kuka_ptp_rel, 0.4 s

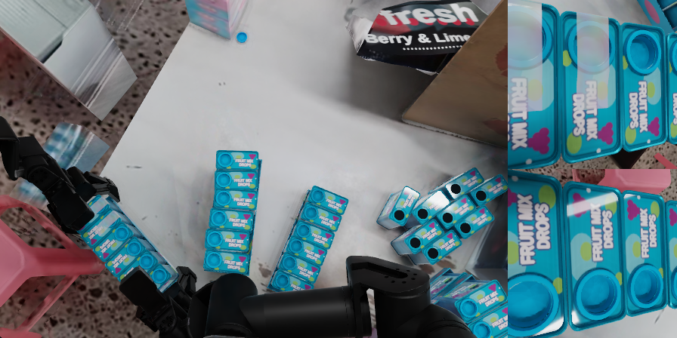R joints 149 -179 -76 -91 -77 28 -63, 118 206 43, 32 39 -86, 77 -64 0, 88. L joints -51 66 -96 -69 -8 -43 -48, 246 360 44, -30 -36 -89, -77 64 0, 88. Camera 176 30 1057, 20 2 -98, 12 -99 0

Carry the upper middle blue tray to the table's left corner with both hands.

R: PTP_REL {A1 5.33, A2 0.32, A3 -2.35, A4 4.04, A5 5.19, A6 -2.10, A7 1.08}
R: GRIP(72.2)
L: PTP_REL {A1 1.75, A2 -7.25, A3 2.02, A4 8.03, A5 -3.95, A6 -3.55, A7 0.30}
L: GRIP(71.5)
